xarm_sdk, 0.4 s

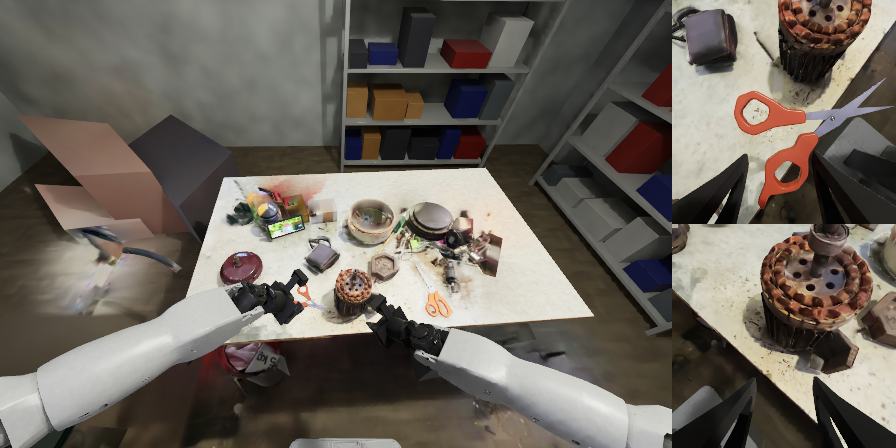R 459 -67 125, 54 47 -70, 69 -72 5, 50. L 483 177 178, 35 -39 -85, -75 -67 -1, 55. Base. Camera 156 61 925, 65 0 -76, 1 -100 1
right.set_servo_cartesian([459.4, -66.8, 125.4, 175.9, -45.5, 46.9])
right.set_gripper_position(476)
left.set_servo_cartesian([483.4, 177.4, 178.3, -179.6, -31.5, -48.5])
left.set_gripper_position(524)
base.move(0.0, 0.0, 0.0)

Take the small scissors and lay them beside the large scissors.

right.set_servo_cartesian([452.4, -26.4, 145.1, 172.9, -48.6, 55.6])
right.set_gripper_position(481)
left.set_servo_cartesian([480.9, 177.1, 175.9, -179.8, -31.4, -48.4])
left.set_gripper_position(144)
base.move(-0.1, 0.0, 0.0)
